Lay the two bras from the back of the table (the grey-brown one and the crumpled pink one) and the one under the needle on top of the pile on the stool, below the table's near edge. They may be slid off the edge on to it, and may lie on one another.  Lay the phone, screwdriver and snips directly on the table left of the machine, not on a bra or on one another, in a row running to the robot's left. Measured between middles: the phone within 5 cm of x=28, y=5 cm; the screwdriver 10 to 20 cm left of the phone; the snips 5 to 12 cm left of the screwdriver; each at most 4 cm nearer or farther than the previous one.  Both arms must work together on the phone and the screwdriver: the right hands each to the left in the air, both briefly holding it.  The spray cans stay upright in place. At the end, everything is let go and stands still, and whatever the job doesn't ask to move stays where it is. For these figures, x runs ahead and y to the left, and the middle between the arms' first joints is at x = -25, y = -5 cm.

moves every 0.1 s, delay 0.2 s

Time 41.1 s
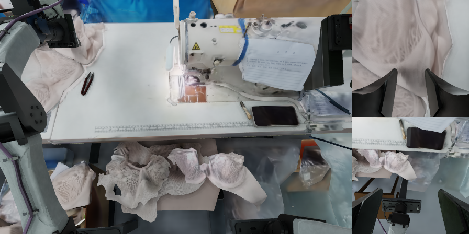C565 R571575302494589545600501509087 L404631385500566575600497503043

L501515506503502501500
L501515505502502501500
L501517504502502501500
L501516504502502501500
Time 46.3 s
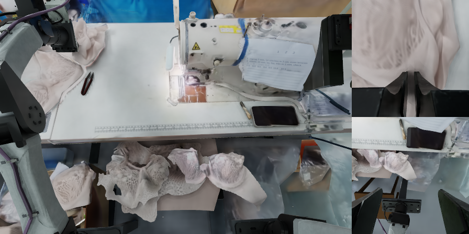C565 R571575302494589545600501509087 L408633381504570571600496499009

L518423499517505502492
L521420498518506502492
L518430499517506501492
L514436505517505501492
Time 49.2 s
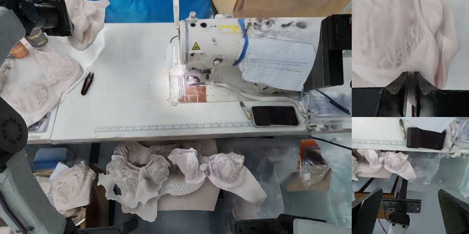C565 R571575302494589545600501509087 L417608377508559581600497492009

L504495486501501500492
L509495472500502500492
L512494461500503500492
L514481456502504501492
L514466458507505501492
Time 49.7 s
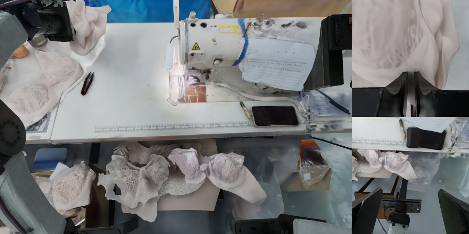C565 R571575302494589545600501509087 L417612374509561579600497492009

L513464461508506502492
L514470459507506501492
L516478458506506501492
L516485456504506500492
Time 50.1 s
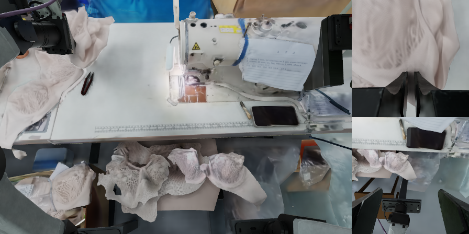C565 R571575302494589545600501509087 L421611360512563577599496488009

L518486456503507500492
L518485456504507501492
L520487455504507501492
L521489454503507501492
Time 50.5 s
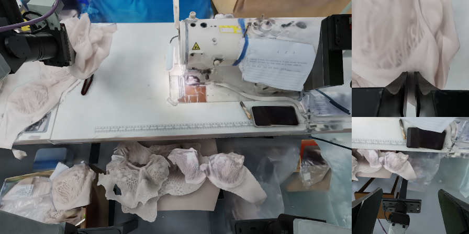C565 R571575302494589545600501509087 L426608347516562577598496482009

L523491454503508500492
L526494453502509500492
L521497464501507500492
L521499463500507500492
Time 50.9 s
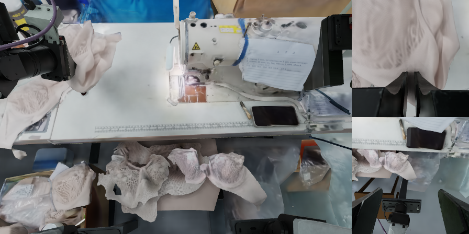C565 R571575302494589545600501509087 L431606334520561577597497477009

L523502459498508500492
L526507449497509500492
L522505457497507499492
L522506455497507499492
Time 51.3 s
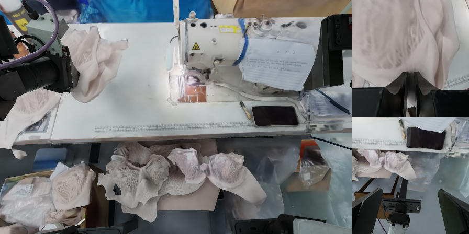C565 R571575302494589545600501509087 L436605326524560577596499471009

L523509453495508499492
L527513445494509499492
L522511454495507499492
L522512454495507499492
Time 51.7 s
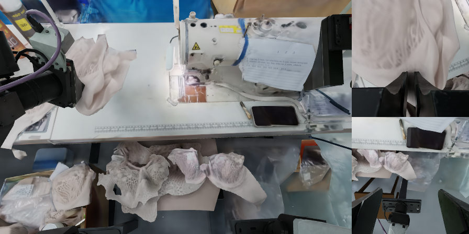C565 R571575302494589545600501509087 L442604316528559576594500465009

L524514453494507500492
L528517446493508500492
L521515456494506500492
L518516458493504500492
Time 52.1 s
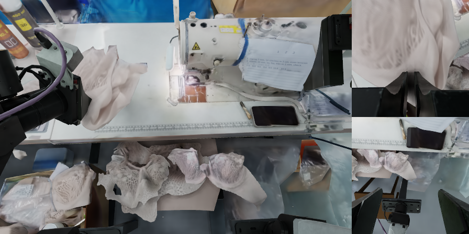C565 R571575302494589545600501509087 L449603306534559573591500458009

L520519458493504500492
L525522451492504501492
L526521450492503501492
L524521453492501501492
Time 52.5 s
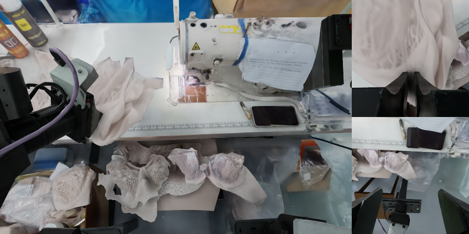C565 R571575302494589545600501509087 L458603297541559569586500449009

L522523457492499502492
L521526459491498502492
L520525462492497503492
L518524465493496503492
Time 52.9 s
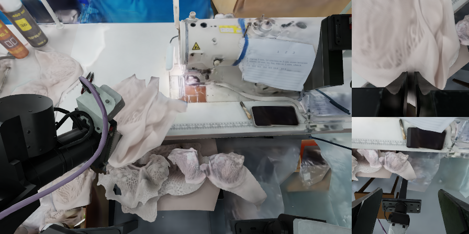C565 R571575302494589545600501509087 L471605284550560563579500438009

L518523468494495503492
L517523471495494503492
L516522473496493503492
L517522476497493504492
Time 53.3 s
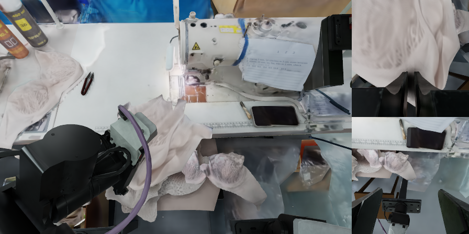C565 R571575302494589545600501509087 L484607273555562555572498431009

L518520479498493503492
L519520481498493503492
L521516484500493501492
L524513485501494499492
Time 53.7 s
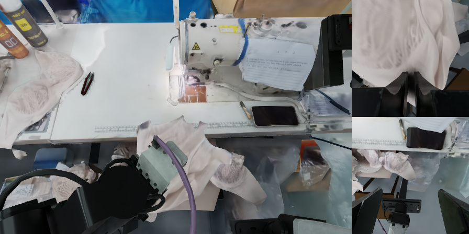C565 R571575302494589545600501509087 L494611262556566549567498426009

L524509488502494498492
L522513492503494496492
L522518494503494496492
L516528500503493495492
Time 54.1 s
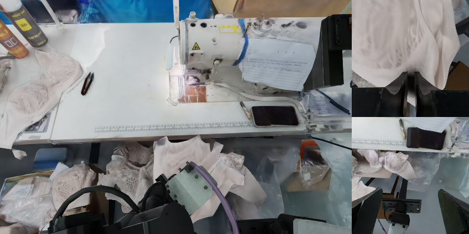C565 R571575302494589545600501509087 L503618254554571545564499423009

L509540504502493497492
L499533507502493498492
L501531507502494497492
L504532507503494496492
